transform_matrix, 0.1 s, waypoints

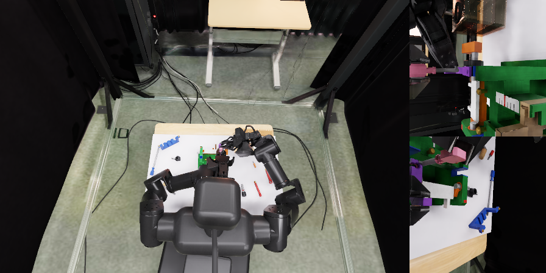R 481 -56 135, 1 87 -49, 100 1 3, 10. L 419 -45 188, 87 1 -50, -1 100 0, 17. Camera -88 36 1337, 46 1 -89, 3 -100 1
right matrix: -0.035 0.999 0.009 0.481 0.488 0.009 0.873 -0.056 0.872 0.035 -0.488 0.135; gripper: 0.010
left matrix: -0.499 -0.014 0.866 0.419 -0.010 1.000 0.011 -0.045 -0.866 -0.003 -0.499 0.188; gripper: 0.017

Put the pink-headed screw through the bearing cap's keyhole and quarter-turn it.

right matrix: -0.027 1.000 0.002 0.481 0.494 0.012 0.869 -0.056 0.869 0.025 -0.495 0.135; gripper: 0.000
left matrix: -0.500 -0.013 0.866 0.418 -0.006 1.000 0.012 -0.045 -0.866 0.001 -0.500 0.182; gripper: 0.000
